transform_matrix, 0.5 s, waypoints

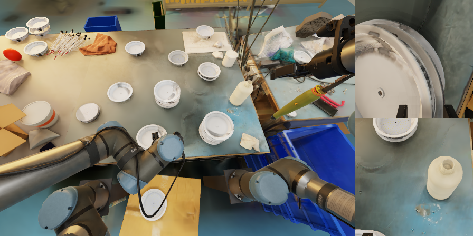R 372 -436 426, 48 3 -87, 3 -100 -2, 87. L 208 61 115, 21 23 -95, -94 -21 -25, 35. Camera 67 -12 766, 42 -7 -91, -7 -100 4
right matrix: 0.875 0.027 0.484 0.372 0.014 -0.999 0.030 -0.436 0.485 -0.019 -0.874 0.426; gripper: 0.087
left matrix: 0.260 -0.943 0.206 0.208 -0.951 -0.213 0.226 0.061 -0.169 -0.255 -0.952 0.115; gripper: 0.035

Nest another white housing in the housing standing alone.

left matrix: 0.259 -0.944 0.205 0.210 -0.951 -0.211 0.228 0.064 -0.171 -0.254 -0.952 0.106; gripper: 0.000
